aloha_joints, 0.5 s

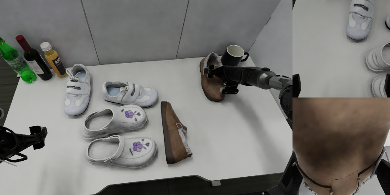R joints -6 127 -79 87 14 92, 550 -327 66, 71 14 -69, -4 99 17, 87. L joints 23 48 -41 -15 51 22, 227 355 251, 61 7 -79, 12 -99 1, 101. Camera 26 43 712, 53 -5 -84, -9 -100 0
[0.408, 0.837, -0.719, -0.258, 0.882, 0.379, 1.00, -0.107, 2.223, -1.377, 1.517, 0.241, 1.602, 0.86]

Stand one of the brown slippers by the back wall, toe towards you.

[0.393, 0.849, -0.732, -0.249, 0.882, 0.350, 1.00, -0.106, 2.237, -1.377, 1.523, 0.233, 1.600, 1.00]
